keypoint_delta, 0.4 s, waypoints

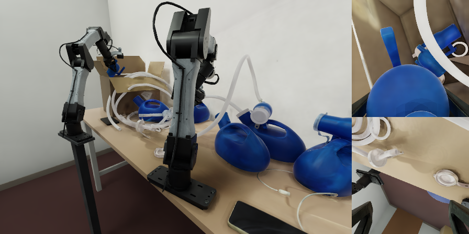R 17 146 659, -58 81 5, 60 47 -65, 86. L -434 7 1173, 22 84 50, 30 43 -85, 66. Camera 333, 0 30 95, 100 0 0

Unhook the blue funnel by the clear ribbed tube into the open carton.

R500500500497498503503502497 L484557543496487510510534442
